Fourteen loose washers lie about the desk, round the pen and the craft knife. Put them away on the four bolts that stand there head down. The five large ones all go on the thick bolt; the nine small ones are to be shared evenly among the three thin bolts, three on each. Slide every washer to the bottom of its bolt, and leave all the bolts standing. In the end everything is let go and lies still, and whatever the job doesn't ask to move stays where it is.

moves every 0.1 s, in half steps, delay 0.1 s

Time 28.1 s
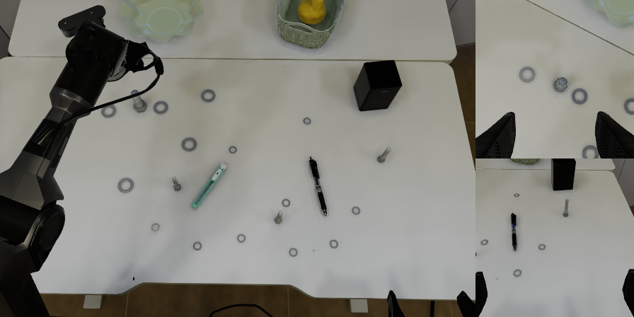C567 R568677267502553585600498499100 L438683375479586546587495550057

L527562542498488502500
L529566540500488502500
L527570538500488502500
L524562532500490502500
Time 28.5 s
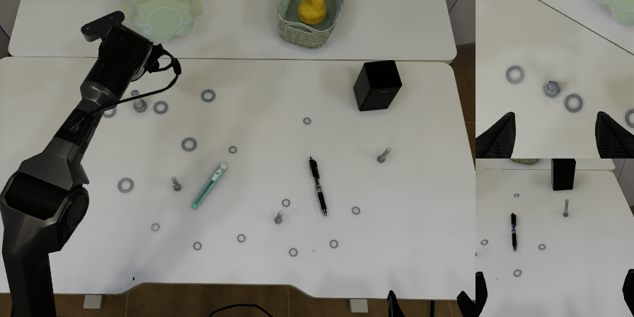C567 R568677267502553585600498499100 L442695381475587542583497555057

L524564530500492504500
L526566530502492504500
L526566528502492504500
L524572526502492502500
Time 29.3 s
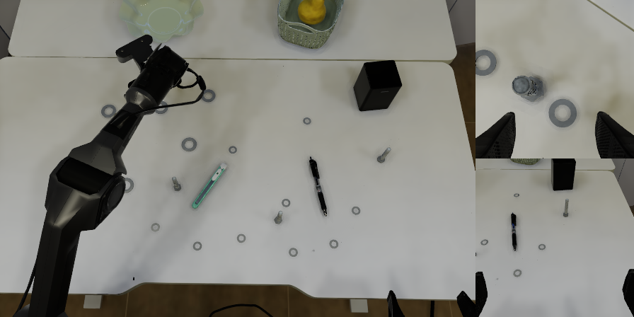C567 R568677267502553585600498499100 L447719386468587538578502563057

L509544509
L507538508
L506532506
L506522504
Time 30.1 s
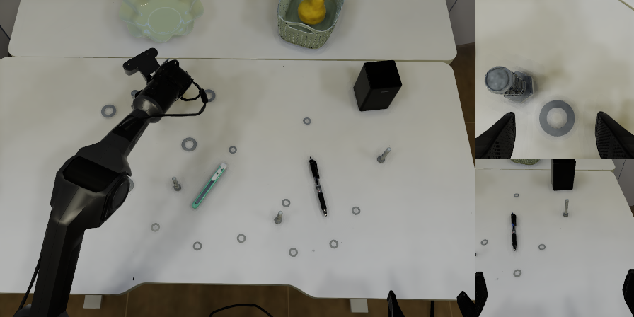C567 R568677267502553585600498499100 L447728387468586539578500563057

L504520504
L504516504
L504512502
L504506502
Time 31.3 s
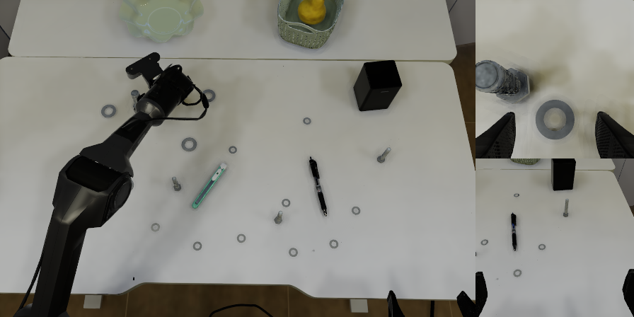C567 R568677267502553585600498499100 L448731387468586540578500562057

L500518500
L500526500
L498530498
L498522496
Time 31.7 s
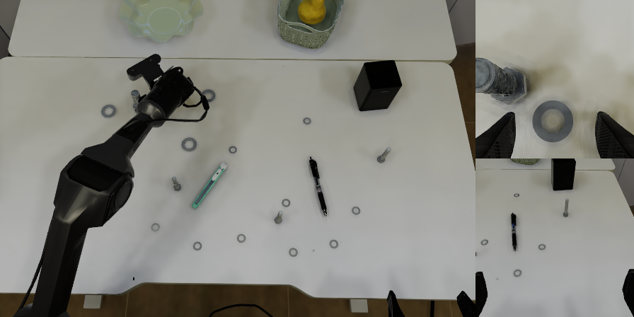C567 R568677267502553585600498499100 L448734387469586540578499562057

L498518498
L498516498
L498516498
L498518498
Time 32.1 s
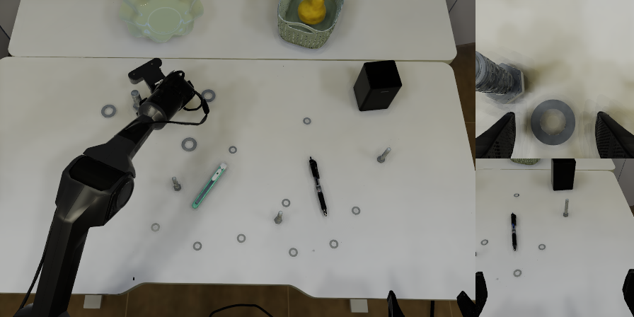C567 R568677267502553585600498499100 L448736387469586541578499562057

L498520498
L498520498
L498514498
L498508498
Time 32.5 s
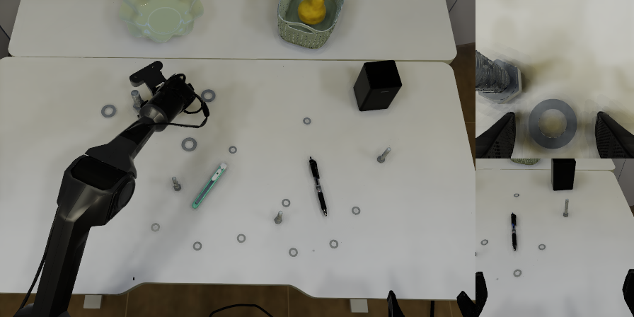C567 R568677267502553585600498499100 L448739387469586540578499562057

L498504498
L498504498
L498502498
L498502498
L498502498
L498502498
L498502498
L498502498
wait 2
L498502498498498500473
L498502498498498500473
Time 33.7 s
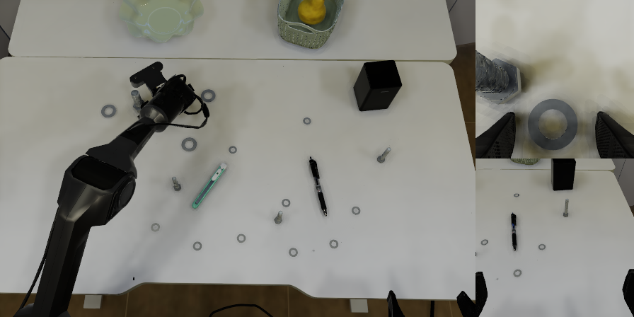C567 R568677267502553585600498499100 L448739387468586541578499562041

L498502498498498500486
L500502500498498500495
L500502500500498500495
L500502500500500500495
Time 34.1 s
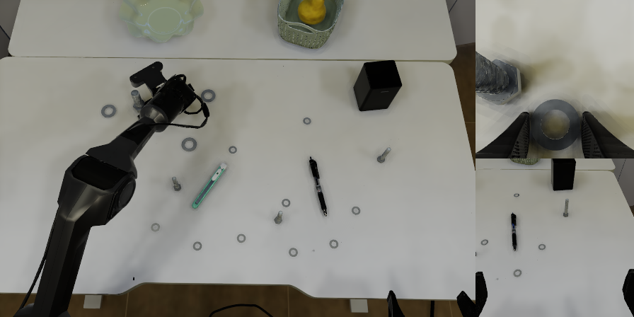C567 R568677267502553585600498499100 L448739388468586541578499563036

L500468498500500500505
L500436498
L500400498
L500368504502502500500
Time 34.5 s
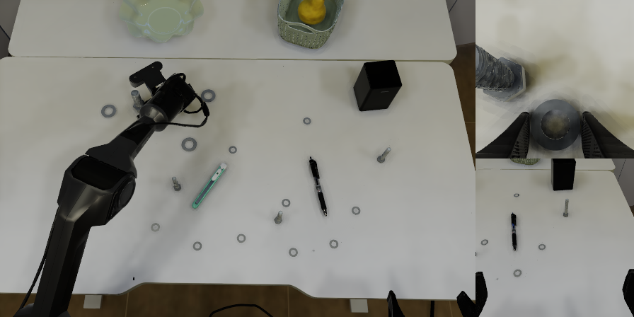C567 R568677267502553585600498499100 L448736386468587538578501563036

L492376507504518500500
L486400505504530500500
L478428506504540500500
L475446508504544498500
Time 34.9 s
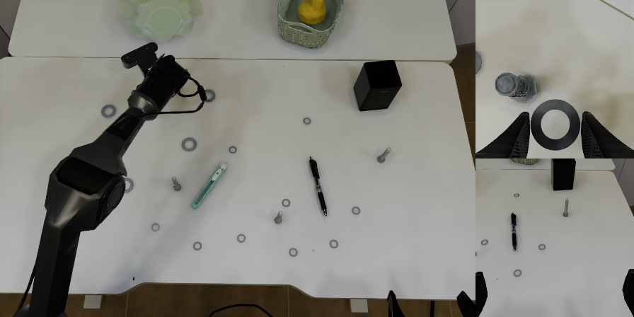C567 R568677267502553585600498499100 L446720386474587542586502550036

L477454510506548498500
L479456512506548498500
L481460513508548497500
L483464511508548497500
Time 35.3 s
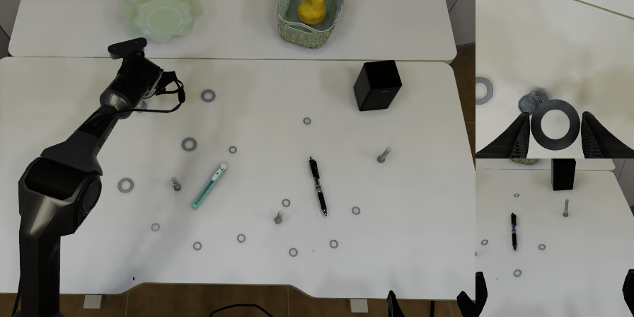C567 R568677267502553585600498499100 L441717387485588545595501530036

L483470511508548497500
L481474511508548497500
L483480511508544497500
L485486511508540497500
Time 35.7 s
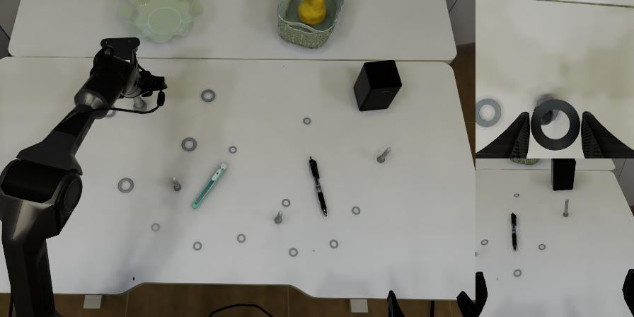C567 R568677267502553585600498499100 L438717387498589546600500505036

L493484511510526497500
L499486510510516497500
L503486510510508497500
L503488510510506497500
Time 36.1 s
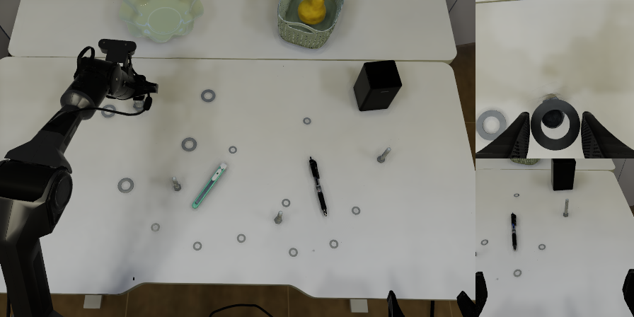C567 R568677267502553585600498499100 L437719387504589546600498494036

L499490510510506499500
L499494510508506499500
L499494510508506499500
L499490510508504497500
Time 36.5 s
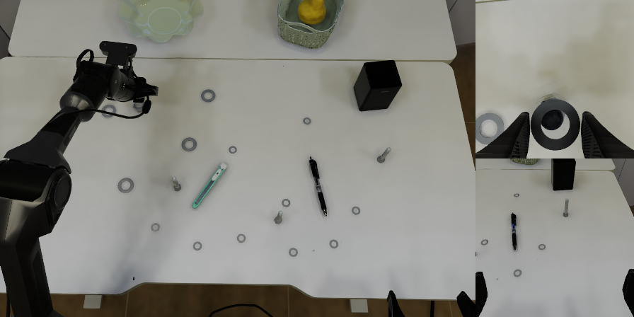C567 R568677267502553585600498499100 L437720387506588547600498490036

L499490508506502498500
L501488508506500498500
L501486510506500500500
L501486508506500500500
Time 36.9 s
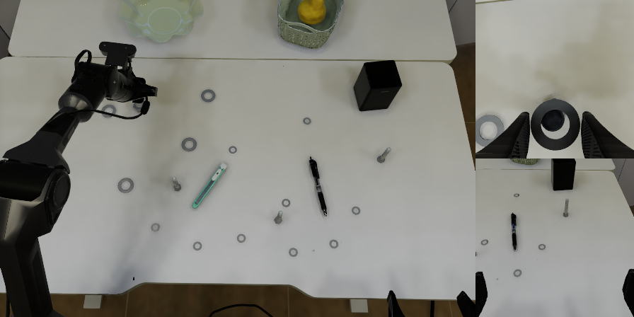C567 R568677267502553585600498499100 L437721388507588547599498490036

L501486508506500500500
L501488508506500500500
L500488506
L500490504
L500492502
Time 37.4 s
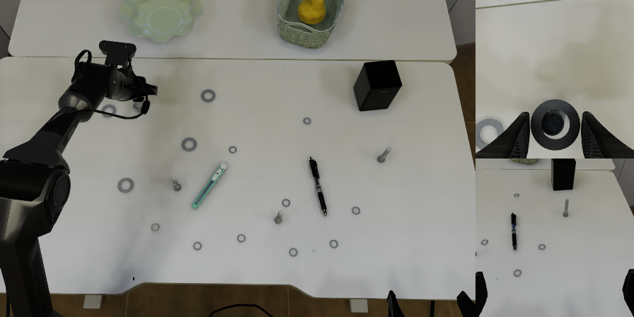C567 R568677267502553585600498499100 L437720388507587548599498490036

L500492502
L500494502
hold
hold
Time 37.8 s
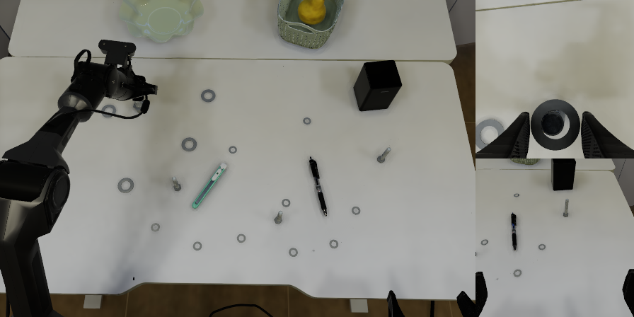C567 R568677267502553585600498499100 L437720389507587549599498490036

hold
L498502498
L496506496
L496508496
L496512496
L496512498
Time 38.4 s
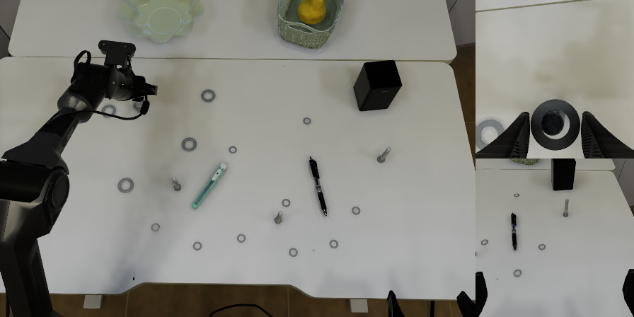C567 R568677267502553585600498499100 L437720388507587550599498490036

L496512498
L496510498
L496510496
L496510496
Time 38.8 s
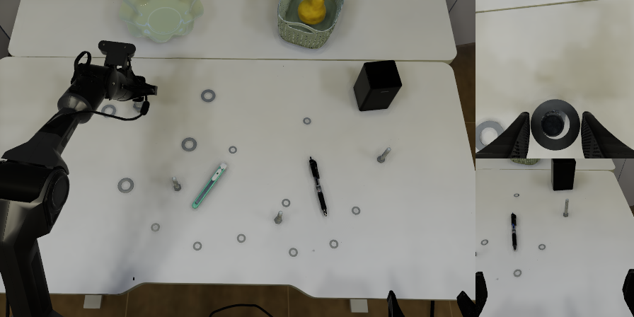C567 R568677267502553585600498499100 L437720388507586550599497490036

L496510496
L496510496
L498510498
L498506498
L500506498
L500506500
L500504500
hold
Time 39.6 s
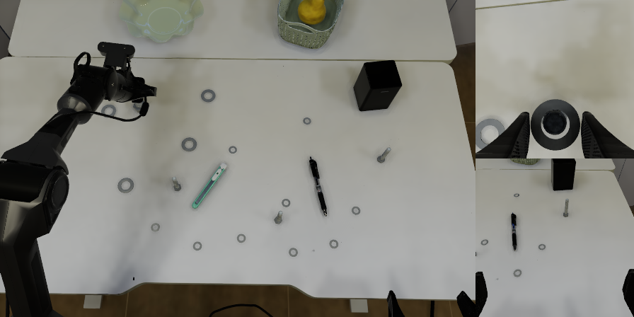C567 R568677267502553585600498499100 L436721388507587549599498490036

hold
L500504500
L500506500
L500508500
L500510500
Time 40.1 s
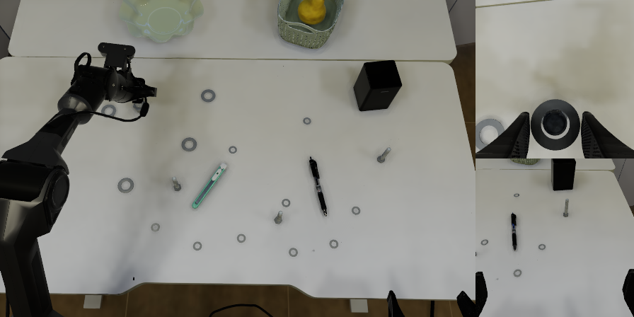C567 R568677267502553585600498499100 L436722388507587549599498490036

L500510500
L500510500
L500510498
L500510498
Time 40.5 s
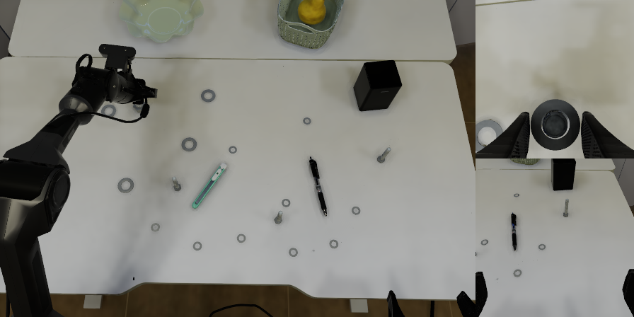C567 R568677267502553585600498499100 L436723388507587549599497490036

L500508498
L500506500
hold
hold
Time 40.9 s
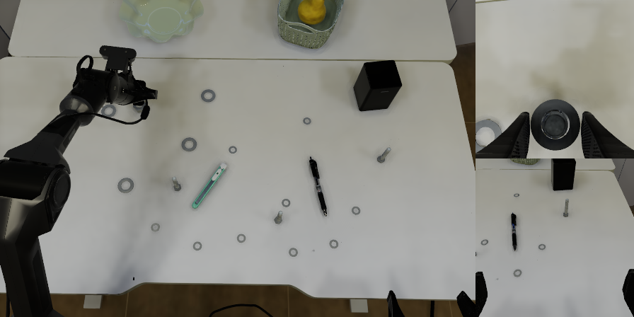C567 R568677267502553585600498499100 L436724388507587549599497490036

hold
L500518500
L500532502
L500536502
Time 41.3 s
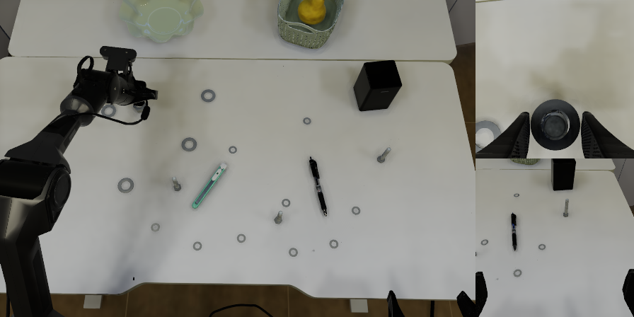C567 R568677267502553585600498499100 L436727388507587549599497490036

L500534500
L500528500
L500522500
L500520500
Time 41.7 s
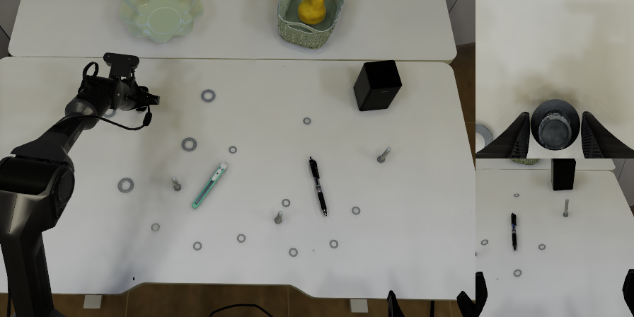C567 R568677267502553585600498499100 L436731388507587549599498490036

L500518500
L500518500
L500518498
L500514498
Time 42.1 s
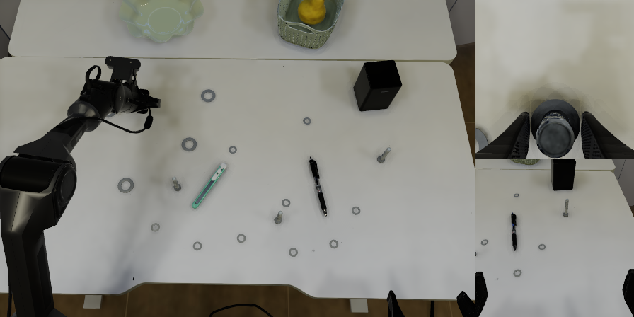C567 R568677267502553585600498499100 L436734388507587549599498489036

L500508498
L500504500
hold
hold
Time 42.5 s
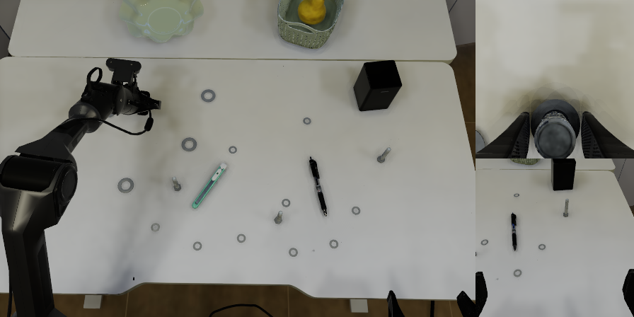C567 R568677267502553585600498499100 L436735388507587549599498490036

hold
hold
hold
L500466500500500500522
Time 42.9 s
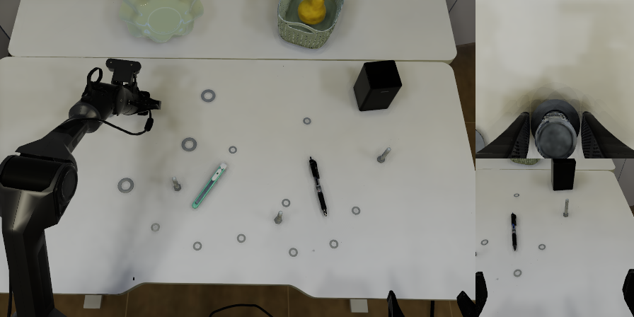C567 R568677267502553585600498499100 L436735388507587549599498490040

L500434500500500500522
L500420498500500500513
L500416498
L501440486
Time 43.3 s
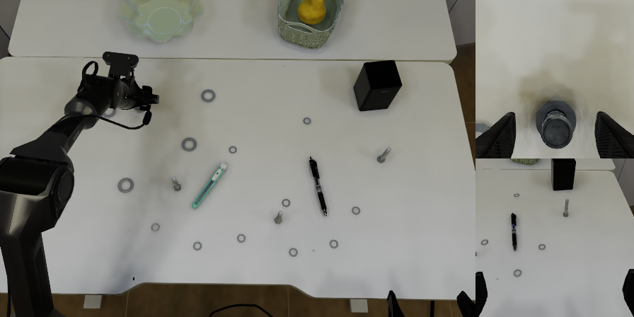C567 R568677267502553585600498499100 L436725389507586550600498490057

L500464476496498500500
L498482448494496500500
L498494422490494501500
L499498408490494501500
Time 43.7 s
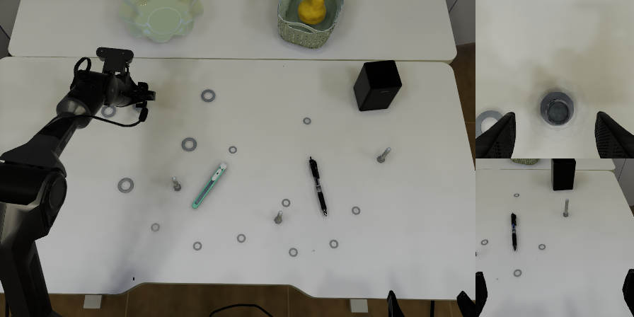C567 R568677267502553585600498499100 L435723380505588547600498493057

L503494438
L504496442498496500500
L501500434498496500500
L500506420496496500500
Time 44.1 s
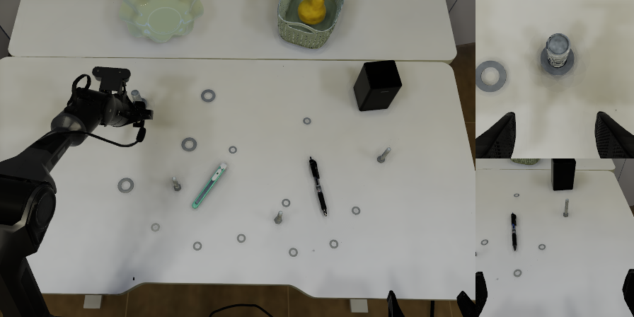C567 R568677267502553585600498499100 L434724368503590544600498497057

L502502442
L502504442498496500500
L503508434496496500500
L500514420496494500500
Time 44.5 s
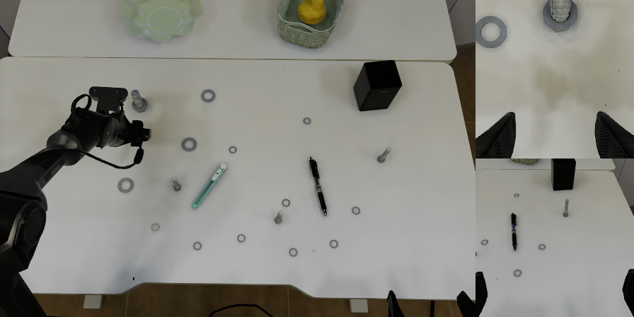C567 R568677267502553585600498499100 L433725359502591542600499499057

L502510442
L502512444498496498500
L502514442498498498500
L501516438496498498500
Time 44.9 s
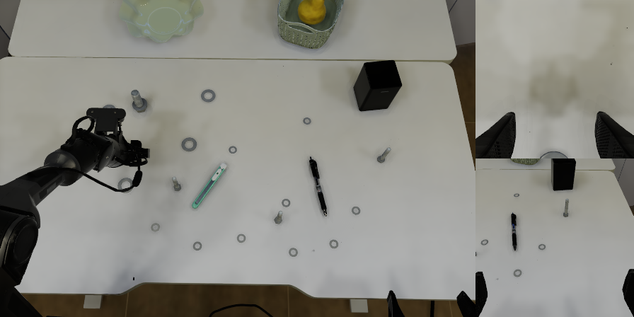C567 R568677267502553585600498499100 L432729346500592539600499502057

L502514446496498500500
L503506464
L502506472
L502506476500500500500
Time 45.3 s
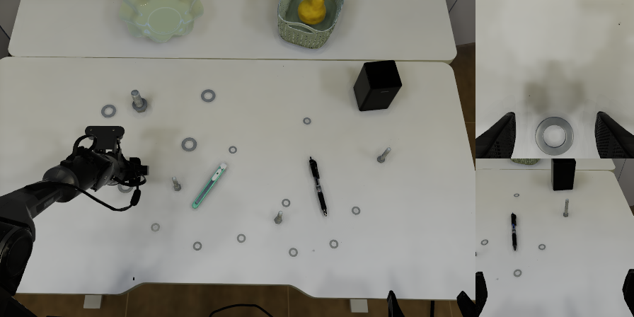C567 R568677267502553585600498499100 L432731340500593537600499504057

L502508476
L502506478
L503504482500500500500
L503502484
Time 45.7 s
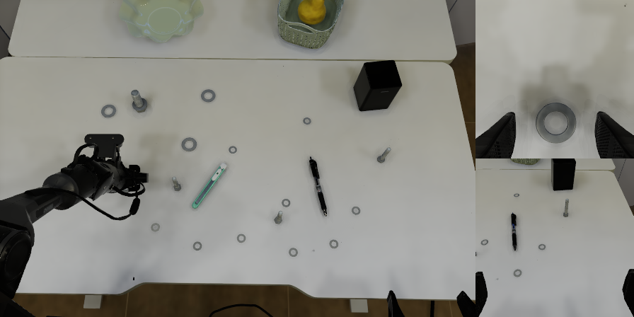C567 R568677267502553585600498499100 L432733337499593537600499504057

L503506488
L503510492
L504508494
L504506496
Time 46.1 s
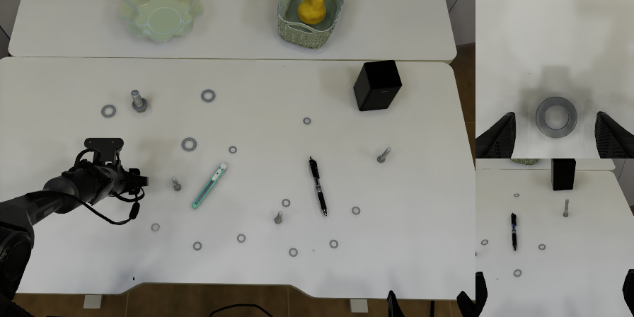C567 R568677267502553585600498499100 L432734336499593538600499505057

L504506494
L504506494
L503506492
L503506492
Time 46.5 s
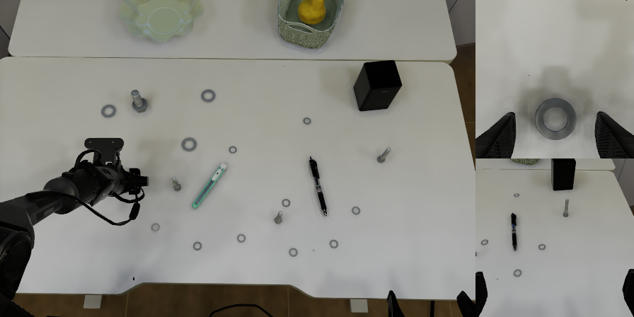C567 R568677267502553585600498499100 L432734336499592538600499505057

L502504494
L500504496
hold
hold
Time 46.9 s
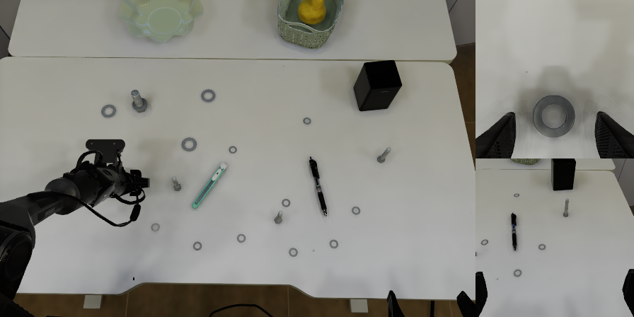C567 R568677267502553585600498499100 L432735335499593537600499504057

hold
L500506500
L500514500
L502512500
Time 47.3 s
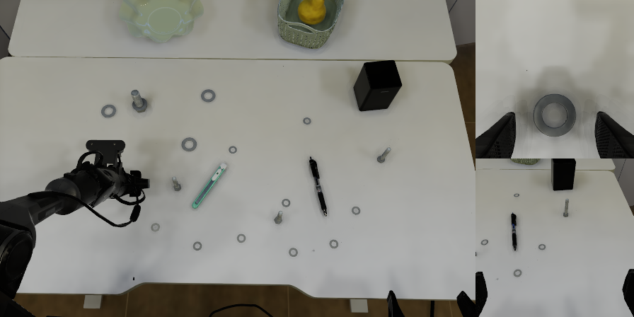C567 R568677267502553585600498499100 L432736335499593537600499504057

L502512500
L502514502
L500514502
L500514502
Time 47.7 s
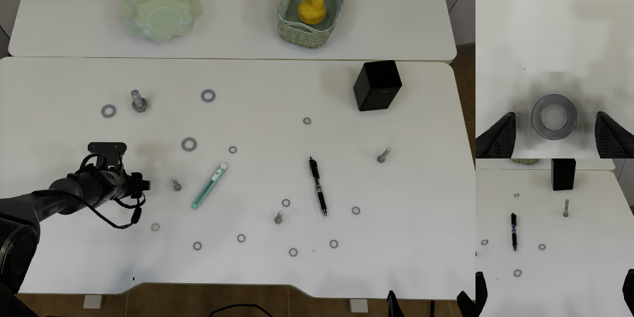C567 R568677267502553585600498499100 L432738335499593537600500504057

L500514500
L500512500
L500508500
L500504500
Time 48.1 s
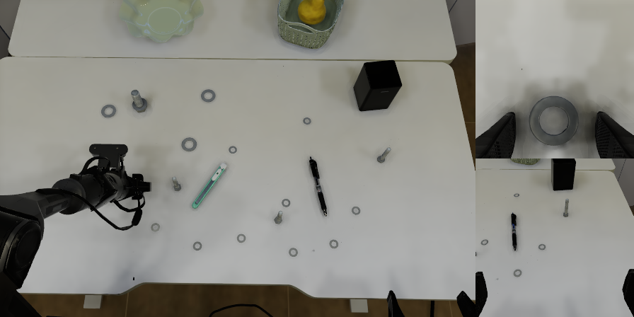C567 R568677267502553585600498499100 L432739336499593538600499504057

L500504498
L500504498
L500504498
L500504498
L500504498
L500504498
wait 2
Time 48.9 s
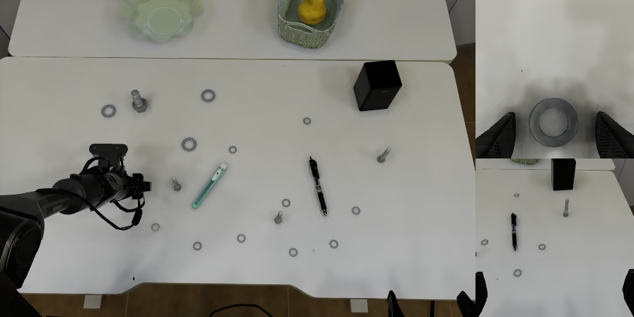C567 R568677267502553585600498499100 L432739336499593538600499504057

hold
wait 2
L500502498498500500474
L500502498498500500474
L500502498498500500485
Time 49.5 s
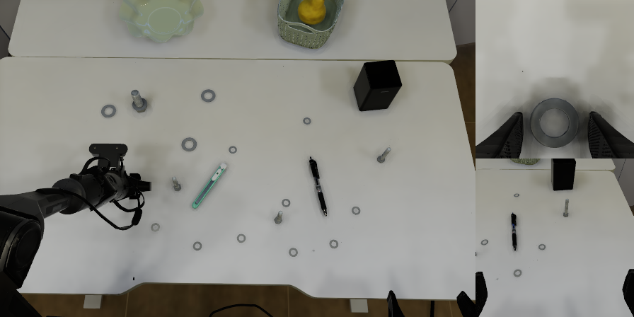C567 R568677267502553585600498499100 L432739336499593538600499504036

L500502498498498500495
L500502498498498500495
L500504498498498500495
L500490498498498500505
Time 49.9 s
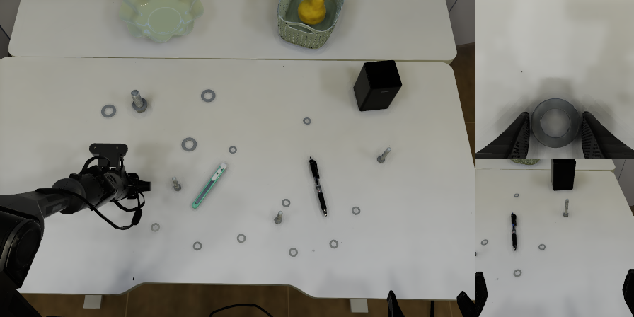C567 R568677267502553585600498499100 L432739336499593538600499504036

L500478500
L501466514
L500454532500502500500
L503432570502504500500
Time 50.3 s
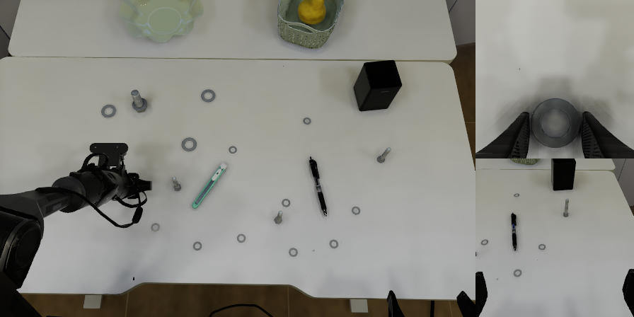C567 R568677267502553585600498499100 L433737337500594535600499504036

L503416600504508500500
L504418606504508500500
L501432592502506500500
L500444578500506500500
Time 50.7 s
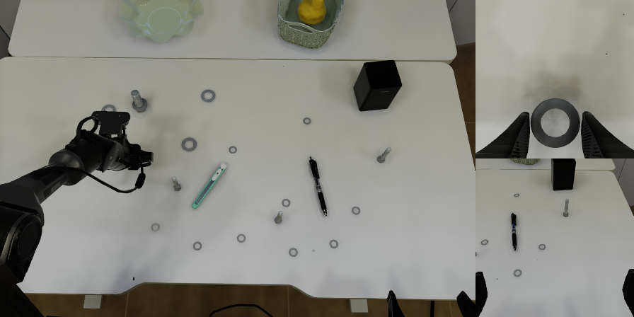C567 R568677267502553585600498499100 L434728352502593536600498500036

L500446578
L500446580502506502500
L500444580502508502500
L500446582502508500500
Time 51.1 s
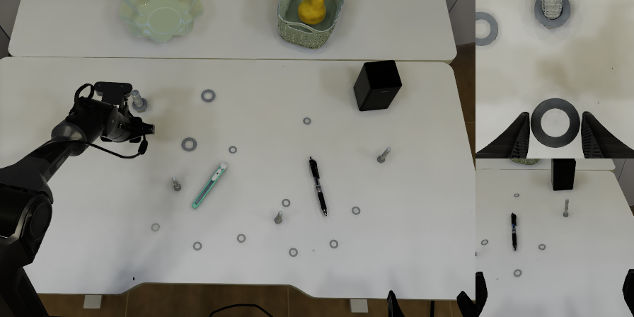C567 R568677267502553585600498499100 L436723367503593536600499496032

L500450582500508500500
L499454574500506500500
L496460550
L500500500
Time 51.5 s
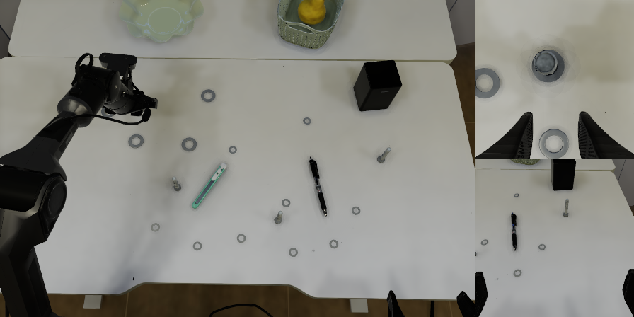C567 R568677267502553585600498499100 L437720378504594535600499493031

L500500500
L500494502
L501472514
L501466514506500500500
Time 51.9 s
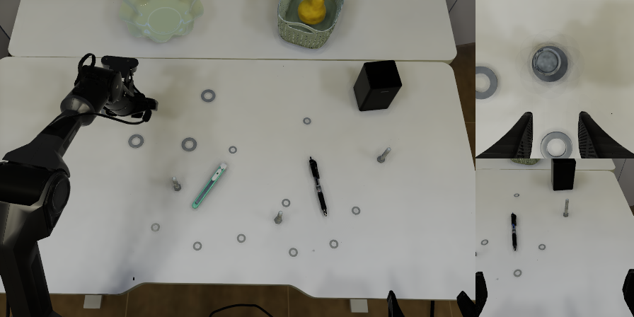C567 R568677267502553585600498499100 L436724376503595532600499493031

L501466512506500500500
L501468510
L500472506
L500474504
